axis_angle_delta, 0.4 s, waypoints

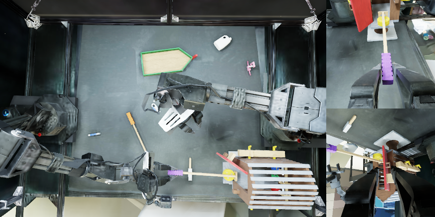R -19 -87 220, -46 -42 -78, 68 -73 -1, 18. L -179 -28 131, -4 -95 -30, -100 4 0, 16. Camera -6 -1 870, 7 2 -100, 2 -100 -2

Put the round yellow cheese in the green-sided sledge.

right position: 0.0 0.0 0.0; rotation: 0.96 -0.21 -0.17 0.1; gripper: 5.2
left position: -0.1 -0.9 2.9; rotation: 0.29 -0.44 0.85 0.2; gripper: 0.0
